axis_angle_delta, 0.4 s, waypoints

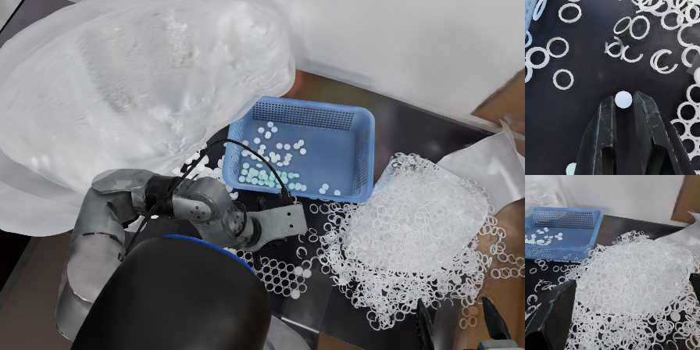R 163 -284 180, 89 35 -28, 36 -93 -1, 82. L 200 -25 26, 27 -46 -85, -86 -51 1, 10. Camera 62 -41 753, 31 11 -94, 35 -94 0

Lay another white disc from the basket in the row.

right position: 0.0 0.0 0.0; rotation: 0.10 -0.61 0.79 0.1
left position: 0.4 -0.2 -0.8; rotation: -0.83 -0.38 0.41 1.8; gripper: 0.0
